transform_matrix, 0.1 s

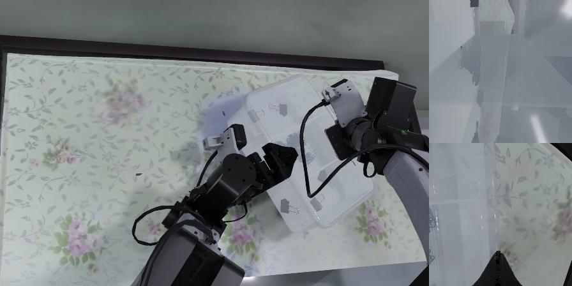R 438 -328 97, 44 -28 -85, 35 -82 45, 0. L 368 -175 86, 43 -86 -28, 12 -26 96, 94. Camera 144 205 872, 30 -30 -90, -9 -95 29
right matrix: 0.826 0.347 0.444 0.438 0.494 -0.825 -0.275 -0.328 0.270 0.447 -0.853 0.097; gripper: 0.000
left matrix: 0.895 0.118 0.431 0.368 0.446 -0.256 -0.858 -0.175 0.009 0.960 -0.281 0.086; gripper: 0.094

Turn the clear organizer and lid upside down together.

right matrix: 0.850 0.380 0.364 0.417 0.484 -0.837 -0.256 -0.320 0.207 0.394 -0.896 0.077
left matrix: 0.902 0.098 0.420 0.366 0.431 -0.196 -0.881 -0.183 -0.004 0.976 -0.219 0.073
